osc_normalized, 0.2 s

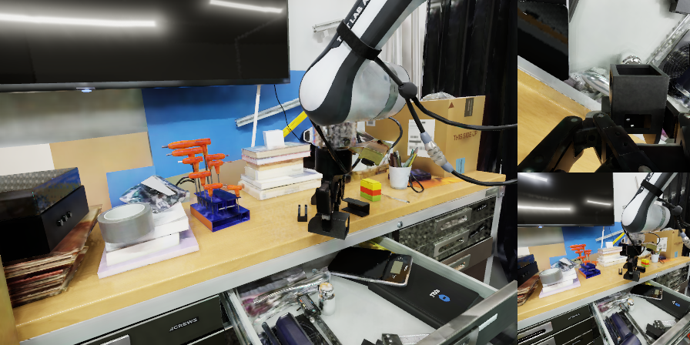R 533 49 408, 3 3 -100, -60 80 0, 45. Camera 98 374 652, 91 -34 -23, -36 -93 -7

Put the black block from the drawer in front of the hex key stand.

[0.112, 0.113, -0.013, -0.006, -0.001, -0.139, 0.90]
